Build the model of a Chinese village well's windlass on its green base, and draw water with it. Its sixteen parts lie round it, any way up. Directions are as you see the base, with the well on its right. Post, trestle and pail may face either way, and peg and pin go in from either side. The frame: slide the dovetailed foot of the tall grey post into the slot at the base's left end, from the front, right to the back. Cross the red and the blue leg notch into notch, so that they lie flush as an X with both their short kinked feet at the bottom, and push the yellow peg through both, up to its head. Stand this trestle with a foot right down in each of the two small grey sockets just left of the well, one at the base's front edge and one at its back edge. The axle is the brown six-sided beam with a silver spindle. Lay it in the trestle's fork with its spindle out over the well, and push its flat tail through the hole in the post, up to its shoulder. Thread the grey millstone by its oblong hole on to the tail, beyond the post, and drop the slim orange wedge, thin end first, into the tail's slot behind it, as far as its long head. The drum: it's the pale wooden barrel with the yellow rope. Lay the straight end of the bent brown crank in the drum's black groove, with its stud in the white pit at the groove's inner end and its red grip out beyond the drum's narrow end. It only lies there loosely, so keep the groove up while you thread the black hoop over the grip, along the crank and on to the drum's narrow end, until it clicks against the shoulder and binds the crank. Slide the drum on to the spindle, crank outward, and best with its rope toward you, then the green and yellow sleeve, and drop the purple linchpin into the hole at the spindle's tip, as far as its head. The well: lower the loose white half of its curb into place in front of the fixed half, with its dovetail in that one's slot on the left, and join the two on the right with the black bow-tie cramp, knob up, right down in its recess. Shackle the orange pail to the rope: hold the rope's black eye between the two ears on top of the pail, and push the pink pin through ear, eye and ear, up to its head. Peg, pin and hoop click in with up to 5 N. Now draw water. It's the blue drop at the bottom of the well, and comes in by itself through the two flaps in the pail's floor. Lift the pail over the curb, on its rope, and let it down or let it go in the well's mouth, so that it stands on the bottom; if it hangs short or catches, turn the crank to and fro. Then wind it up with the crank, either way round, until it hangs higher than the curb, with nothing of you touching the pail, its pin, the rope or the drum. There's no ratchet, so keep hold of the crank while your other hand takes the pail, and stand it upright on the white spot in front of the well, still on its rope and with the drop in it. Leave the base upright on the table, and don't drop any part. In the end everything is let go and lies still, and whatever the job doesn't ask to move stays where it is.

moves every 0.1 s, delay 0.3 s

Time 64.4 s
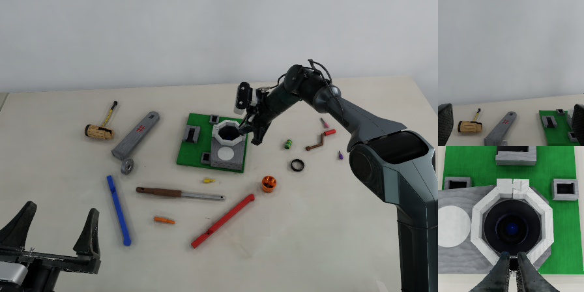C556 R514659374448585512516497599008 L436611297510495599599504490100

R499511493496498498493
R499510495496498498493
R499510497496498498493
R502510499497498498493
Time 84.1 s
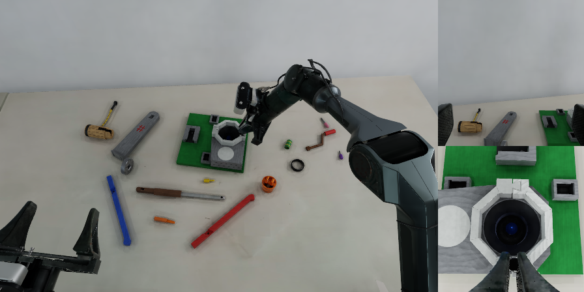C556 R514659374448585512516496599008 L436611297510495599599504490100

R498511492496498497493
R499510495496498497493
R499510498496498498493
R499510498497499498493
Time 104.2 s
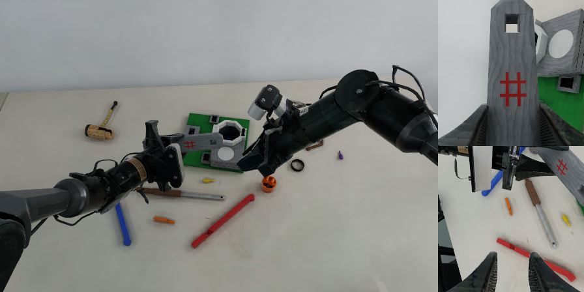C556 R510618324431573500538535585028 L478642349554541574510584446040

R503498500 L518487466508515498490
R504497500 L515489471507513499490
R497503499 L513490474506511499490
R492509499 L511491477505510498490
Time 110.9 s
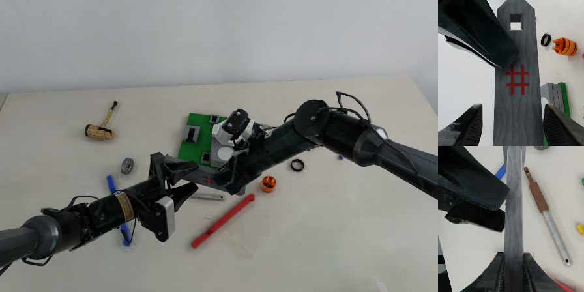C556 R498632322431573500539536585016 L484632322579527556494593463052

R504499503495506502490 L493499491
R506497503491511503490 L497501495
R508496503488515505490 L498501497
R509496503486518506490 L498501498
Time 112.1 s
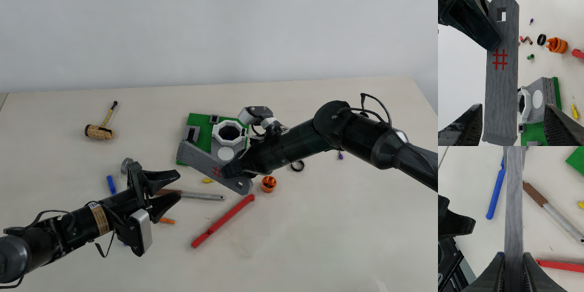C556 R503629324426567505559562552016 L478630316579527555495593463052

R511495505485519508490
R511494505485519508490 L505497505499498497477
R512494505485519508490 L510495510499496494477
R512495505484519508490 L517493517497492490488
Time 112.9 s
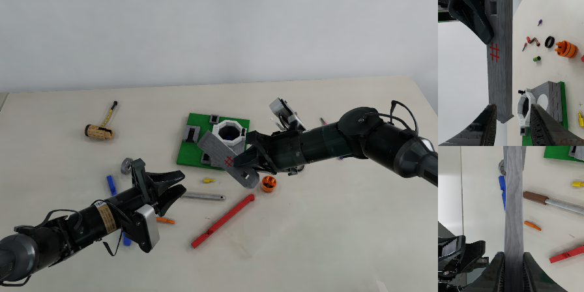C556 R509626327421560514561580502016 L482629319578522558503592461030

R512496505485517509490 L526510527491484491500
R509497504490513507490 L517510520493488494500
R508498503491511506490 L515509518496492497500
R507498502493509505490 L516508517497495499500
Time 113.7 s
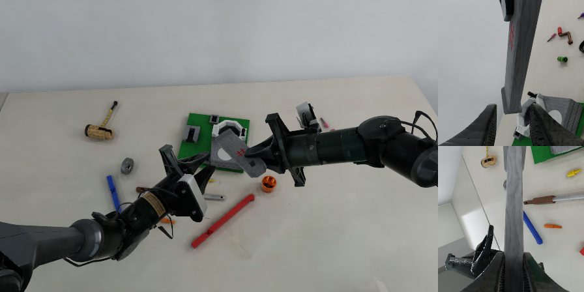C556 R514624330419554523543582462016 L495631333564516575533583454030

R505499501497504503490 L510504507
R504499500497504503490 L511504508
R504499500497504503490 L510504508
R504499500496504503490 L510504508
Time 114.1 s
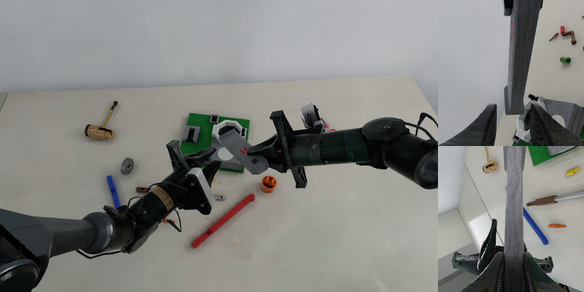C556 R515624330419553524540581457016 L497632335564516575533582454030

R504500500497504502490 L509504507
R503500499498503502490 L507504505
R503500499498502501490 L506503503
R503500500 L505503502
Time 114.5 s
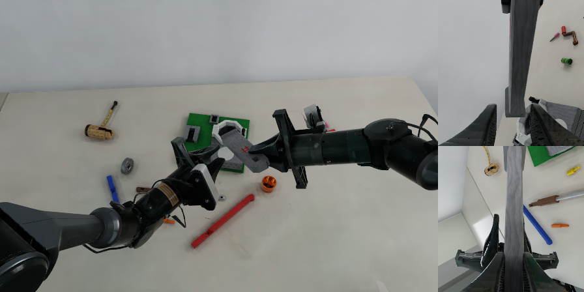C556 R516624331418552525537580453016 L500633338564516575533582454030

R503500500 L505503502
L505503502
L505502502
L503502501
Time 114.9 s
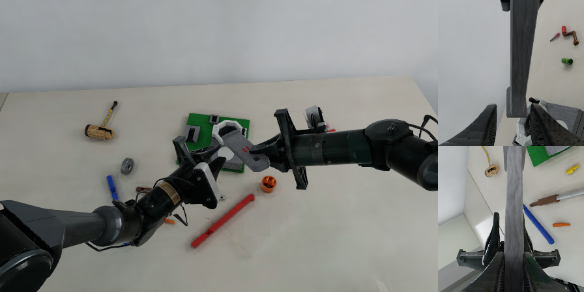C556 R516623331418552526536580452016 L500633338564516575533582454030

L502501501
hold
hold
hold
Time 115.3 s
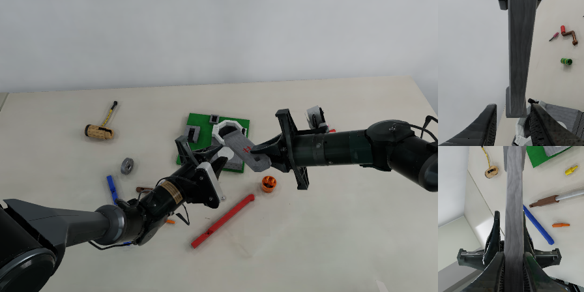C556 R517624331419552526535580451016 L501634338564517575532582454030

hold
L506502505500500499500
L512504510499500498500
L510503509
L510502509
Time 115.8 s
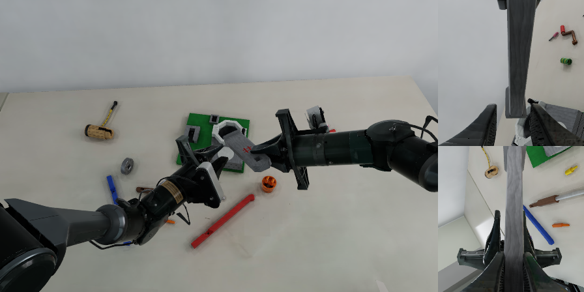C556 R517624331419552526535580451016 L501634339564517575532582454030

L509503509
L509503509
L506502506
L505501505
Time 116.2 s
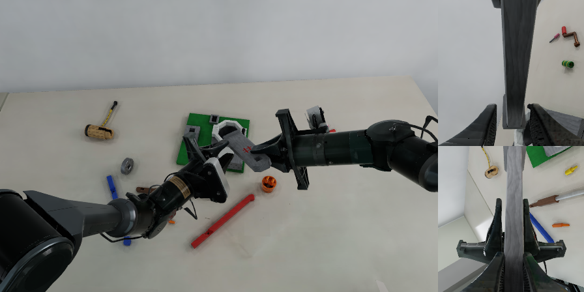C556 R517624331419552526535580451016 L505635342564517575533582454030

L505501505
L505501506
L506501506
L506501506
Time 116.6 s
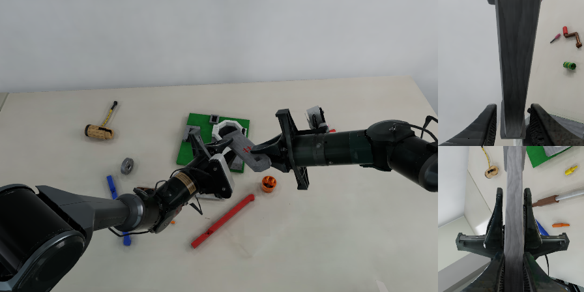C556 R517624331419552526535580451016 L507636344564517575533582453030

L504500504
L501500502
hold
hold
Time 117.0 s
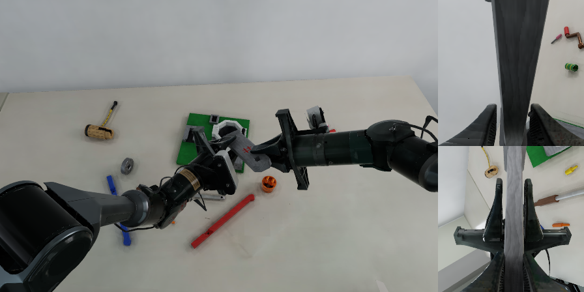C556 R517624331419552526535580451016 L509636347564517575533582453030

L500500500499500498478
L500500500499500498478
L500499500499500499490
L500499500500500500492
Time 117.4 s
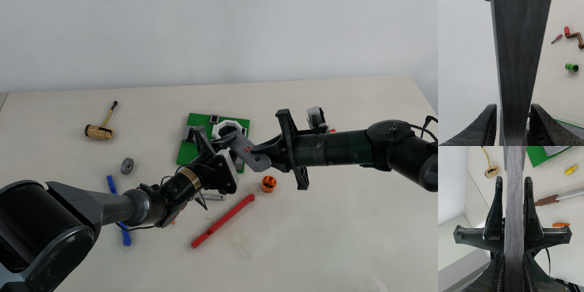C556 R517624331419552526535580451016 L509637347564517575533582453023

L500499500500500500492
L500499500500500500492
hold
hold
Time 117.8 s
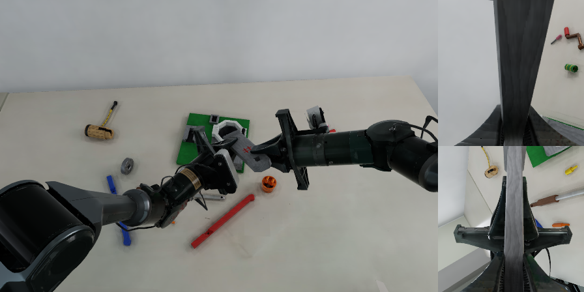C556 R517624331419552526535580451016 L509637347564517575534581453016

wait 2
R500500500500500500514
R500500500500500500513
R499500500500500500509
L500498500
L500497501
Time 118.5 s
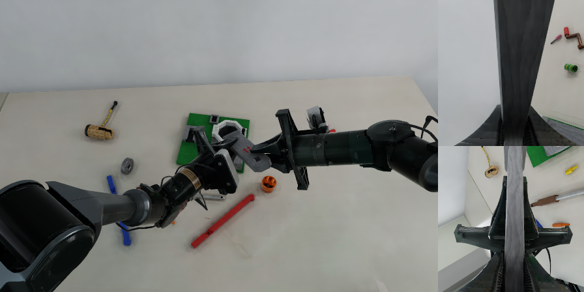C556 R517623330418552526535580451023 L509637347564518575533581452016

L500497500
L500498500
L500498500
L500498500
L500498500
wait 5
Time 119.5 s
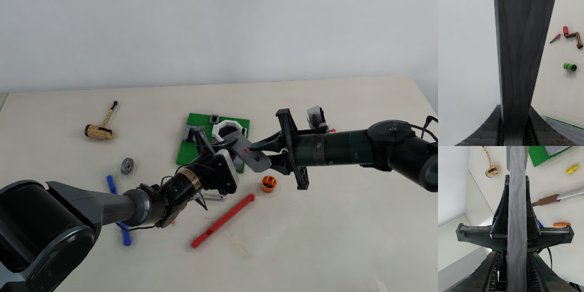C556 R517623330418551526535580451028 L509637347564518575533581452016

R509495497
R518490494
R528485490 L496503504497498498490
R533482486500499499500 L492505508494495497490
R538493488502499493500 L486509512490491494490
R540504491504499487500 L481512515488488493490
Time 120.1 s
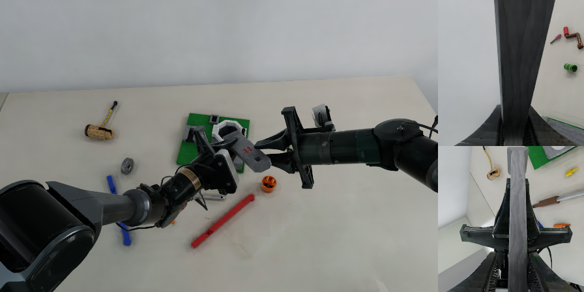C556 R520621331419551528534580451028 L509637347564517575534581452016

R531508495503499487500 L483512514489488494490
R531513498504500484500 L481515515487487494490
R534516501506501482500 L478518516485486492490
R526511502505501486500 L483515512488489494490
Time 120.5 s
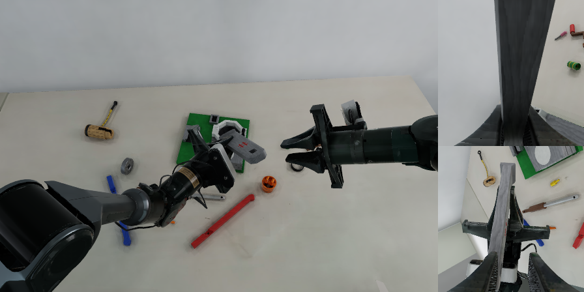C556 R534620329424558530541578453028 L505638349559519579545574449016

R528512505506501484500 L481516512488488493490
R532515506507501482500 L479518513487486492490
R539515508509501478500 L475520514484484490490
R542515509510500477500 L473521514483483489490
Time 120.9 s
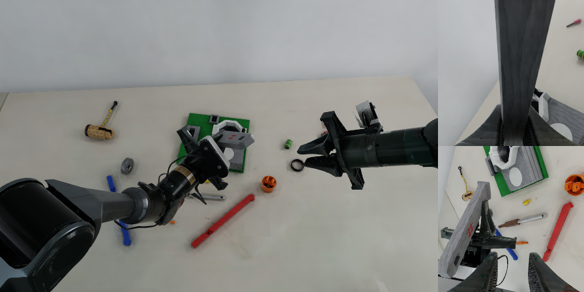C556 R542623329433567533552573456028 L501641352551524582555564447016

R543514509510500476500 L474521512484482488490
R543512508509500476500 L475521511484482488490
R544509507509499476500 L475522509484482487490
R544507507509499476500 L475522508484482487490
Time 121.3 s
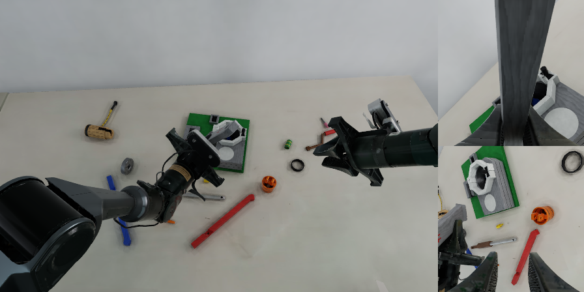C556 R553628332449576540566564462028 L494645355541531586571549449016

R544504507509498476500 L475523506485482487490
R544502507509498476500 L476523505485483487490
R544499507509498476500 L477524506486483487490
R543497506509498476500 L478526507486482487490
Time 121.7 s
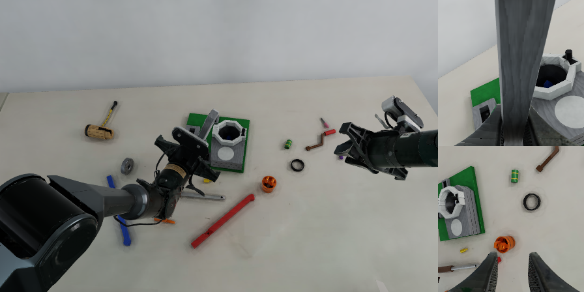C556 R567630336469582548581550468028 L487650358529538588586530458016

R541494506508497476500 L482529511488484488490
R537493505507497478500 L486529512489486490490
R529494504506497482500 L490524511492490493490
R524493504505497485500 L494519510495495497490
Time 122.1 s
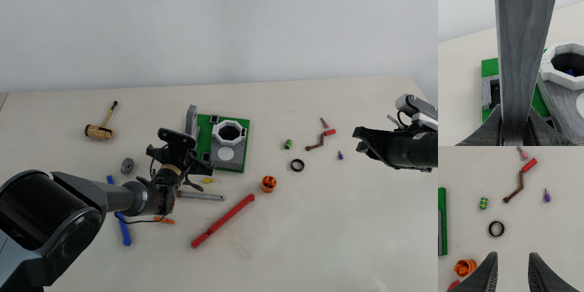C556 R580630339487582556591532474028 L480656360519546587596511473016

R520493503505497487500 L497515510497497499490
R518493502504498488500 L499513509
R516494502504498489500 L499511508
R513495502503498492500 L499509506
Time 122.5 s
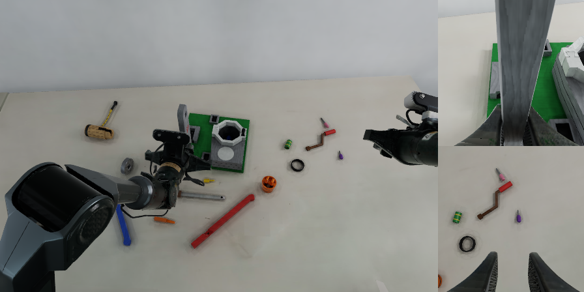C556 R589628341501579561596515479028 L477663364514550586599502483016

R512495501503499493500 L498508503
R511495501503498493500 L498507501
R511494501503498492500 L498506500
R511495501502498492500 L499505500
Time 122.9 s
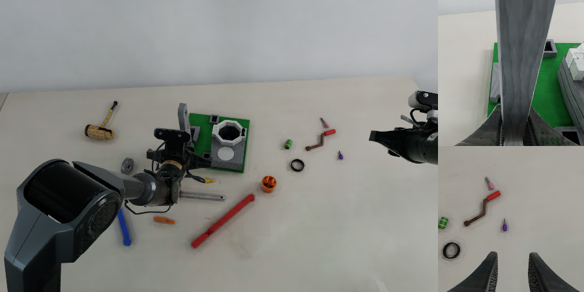C556 R593627341506577564598509480028 L477664366513550586599502484016

R508496501502499494500 L499505500
R506497501502499496500 L499505500
R504497500502500497500 L499503500
R503498500
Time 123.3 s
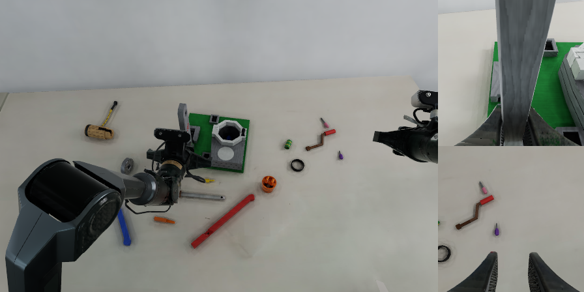C556 R595626342509575565598503482028 L477665366513550585599501484016

R502498500
R502498500
R501499500
hold
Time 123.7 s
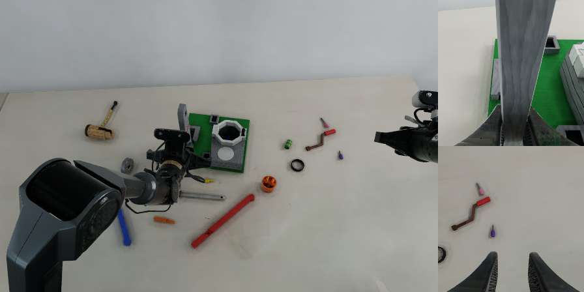C556 R596625342511574566598501482028 L477666366513551585599501484016

hold
hold
hold
L500501502
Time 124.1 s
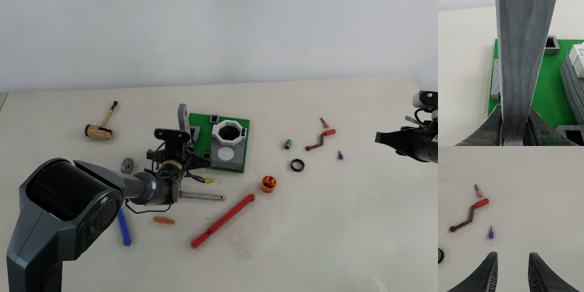C556 R596625342512574567598500482028 L477666366513551585599501484016

L500501505
L500501506
L501501507
L501500507
L502500507
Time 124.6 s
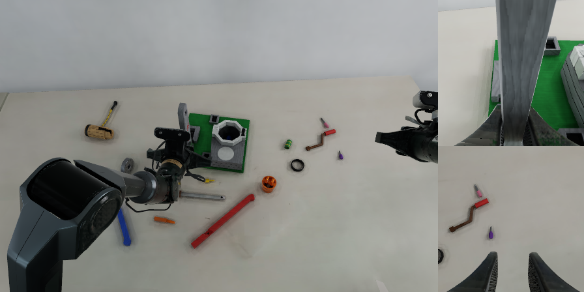C556 R596625342512574567598500482028 L477666367513551585599501485016

L501500507
L501500508
L501500506
L501500503
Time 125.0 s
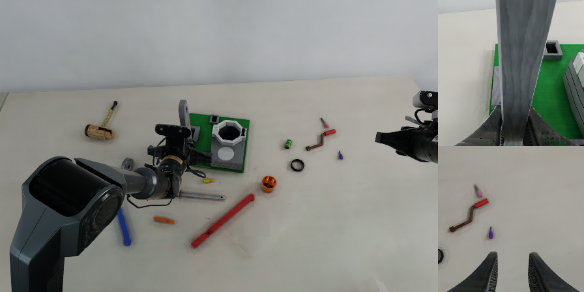C556 R596625342512574567598500482028 L477666369513551585599502484016

hold
hold
hold
L501498502502500499490
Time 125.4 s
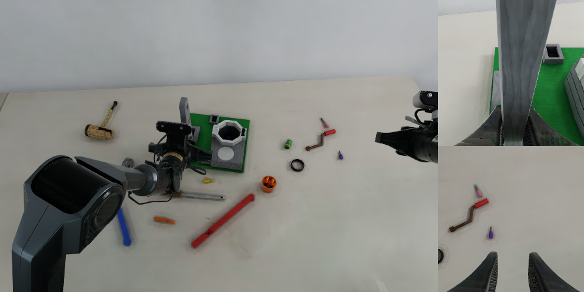C556 R596625342512574567598500482028 L477666371513551585599502484016

L501495503
L502494504503499499490
L502493506503499499490
L502492508503499498490
L502491510503499498490
L502491509503499498490
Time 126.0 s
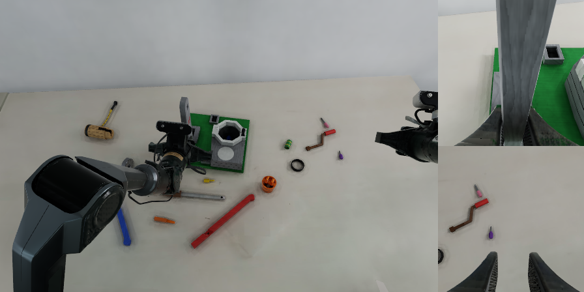C556 R596625342512574567598500482028 L478666371513551585599502484016

L502490509503499499490
L502489510504500499490
L502489510504500499490
L502488511504499498490
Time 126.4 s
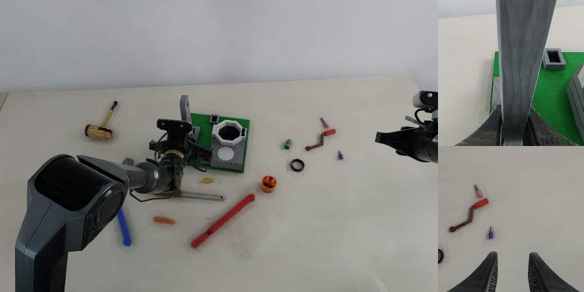C556 R596625342512574567598500482028 L478666373513551585599501484016

L502488512504499498490
L502487512504499499490
L502487512504500499490
L502486512504500499490
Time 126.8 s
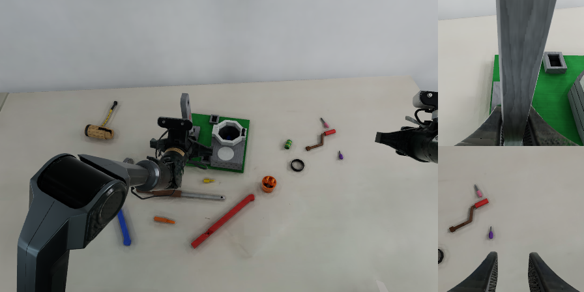C556 R596625342512574567598500482028 L478666375513550585599501485016

L502485512504499498490
L502485513505499498490
L502484514505499498490
L502484513505499499490
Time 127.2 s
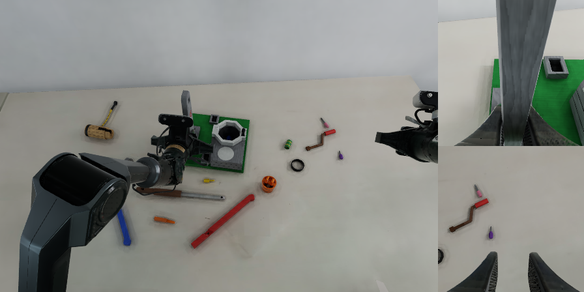C556 R596625342512574567598500482028 L478666377513551585599501484016

L501484510505499499490
L501484509505499499490
L501484509505499498490
L501484509506499498490
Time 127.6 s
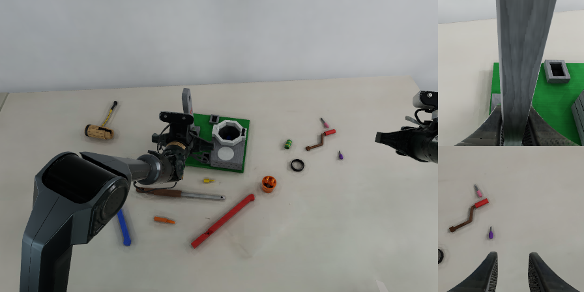C556 R596625342512574567598500482028 L479666379513551585599501484016

L500500500500500500490
hold
L500498501
L500498501
L500498501501500500514
L500498501501500500509
L500498501501500500505
hold
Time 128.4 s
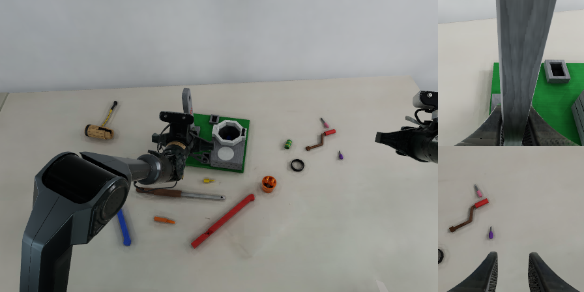C556 R596625342512574567598500482028 L479666379513551585599501484017

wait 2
L499494491
L499490482
L497484473
L496479469
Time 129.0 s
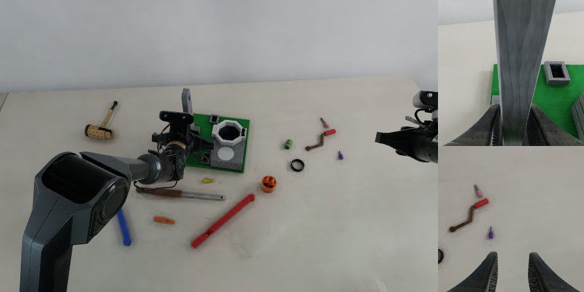C556 R596625342512574567598500482028 L479665379513550585599501484025

L496477464498498498500
L495478461497496497500
L495482463497495497500
L492489461495493496500
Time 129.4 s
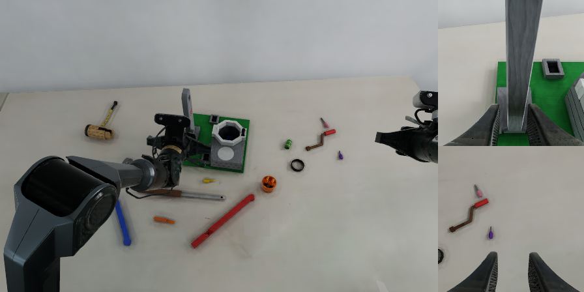C556 R596625342512574567598500482028 L477659371512550586599502485025

L488495458495491496500
L486498455494490496500
L483501455494490497500
L480504456494490497500
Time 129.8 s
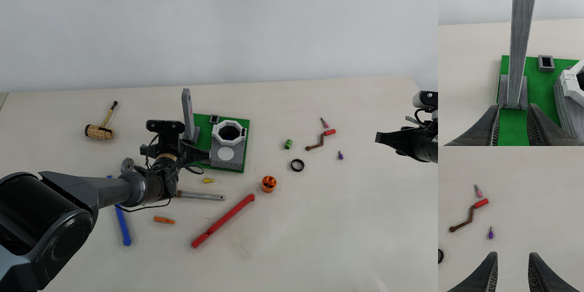C556 R596625342512574567598500482028 L475653359508552585600497492025

L478506456494489497500
L477508457494489498500
L475509458494489499500
L474510459494489499500
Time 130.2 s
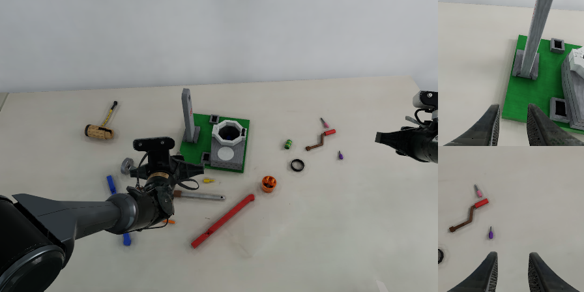C556 R596625342512574567598500482028 L469652346500556583600493504025

L472511460494490500500
L471512461494490500500
L471513461493490501500
L470514462493490501500
